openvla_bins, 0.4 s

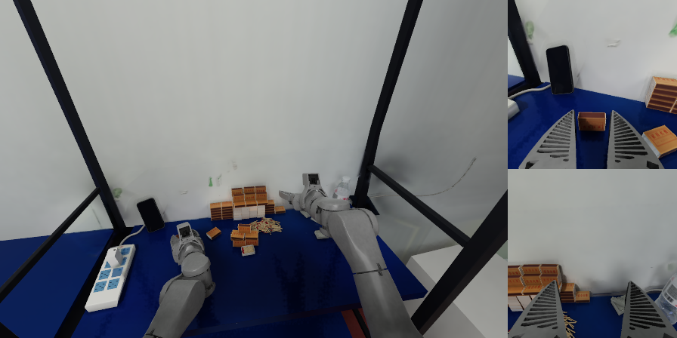R 171 95 832, -8 -6 100, 100 -4 8, 119. L -284 266 823, -43 -2 90, 88 -22 41, 61. Base. Camera 685, 1 -87 -49

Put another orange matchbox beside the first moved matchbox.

128 128 128 128 128 128 253 133 116 115 128 129 128 134 128 128 128
